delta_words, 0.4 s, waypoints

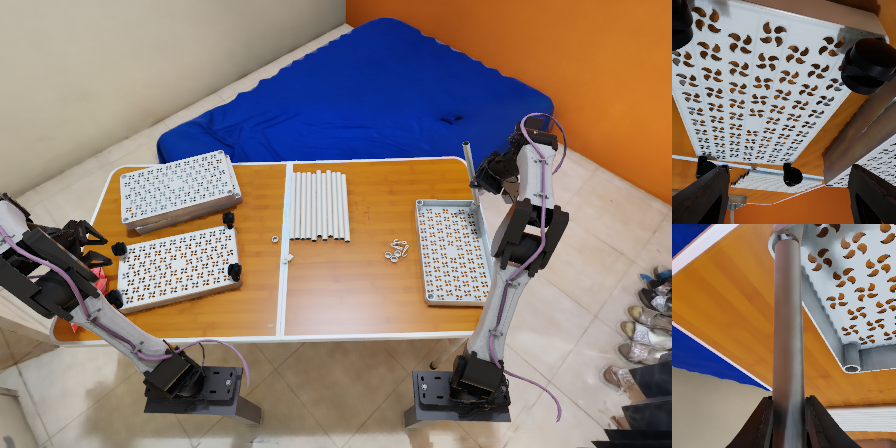R 378 812 648, -32 89 33, -51 14 -85, 15. L -582 797 428, 43 87 24, -47 -1 88, 61. Camera 947, -1 85 53, 100 1 0

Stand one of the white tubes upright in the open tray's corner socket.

R right 2 away 2 tipaway 1 ccw 1 tipright 1 close 15 L right 0 tipaway 0 open 1
